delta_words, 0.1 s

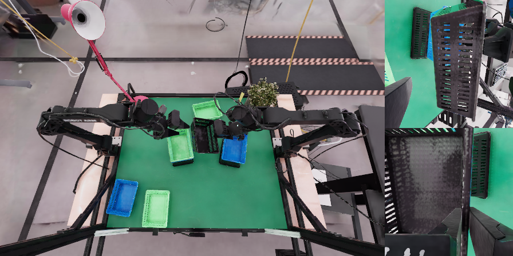R 97 707 266, -72 69 -4, 68 72 11, 6. L -52 640 268, 82 57 1, 57 -82 0, 78. Camera 922, -1 92 40, 100 1 0

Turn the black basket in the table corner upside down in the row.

R left 5 down 4 away 1 tipnear 4 cw 6 tipleft 3 close 6 L right 0 open 1
